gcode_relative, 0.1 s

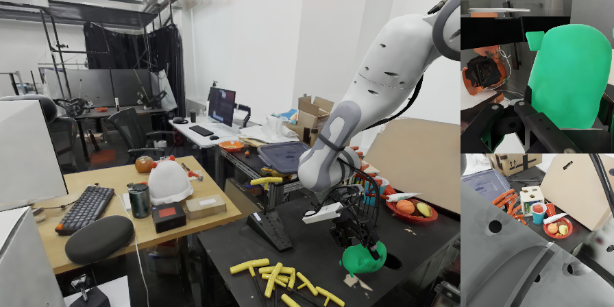R 373 -25 100, -69 7 -72, 71 -15 -69, 65. Camera 251 600 611, 71 -61 -36, -65 -76 1

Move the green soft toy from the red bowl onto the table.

G91 G1 X0.5 Y0.1 Z-8.9 A0.3 B0.0 C0.1 S24.0
